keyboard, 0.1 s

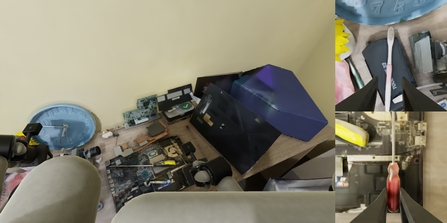R 97 659 298, -17 90 39, 90 -2 43, 15. L -458 568 311, -6 91 41, 99 1 11, 31. Base. Camera 703, 0 72 70, 100 0 0

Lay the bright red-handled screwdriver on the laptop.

R> f2 s1 x15
